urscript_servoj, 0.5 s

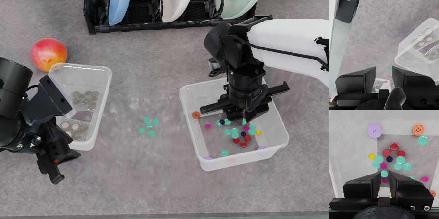R joints 29 114 74 -52 6 16, 308 -149 15, 2 -11 -99, -22 97 -11, 13. L joints -21 61 43 -49 17 38, 200 169 113, 22 -41 -88, 88 47 0, 29. Camera -116 -11 717, 54 3 -84, 0 -100 -3
servoj([0.5033, 1.9902, 1.2887, -0.9127, 0.1001, 0.2809]) # right
rq_move(219) # right
servoj([-0.3703, 1.0690, 0.7503, -0.8593, 0.2943, 0.6567]) # left
rq_move(176) # left

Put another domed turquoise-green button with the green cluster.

servoj([0.5047, 1.9559, 1.3413, -1.0015, 0.0999, 0.2821]) # right
rq_move(244) # right
rq_move(175) # left
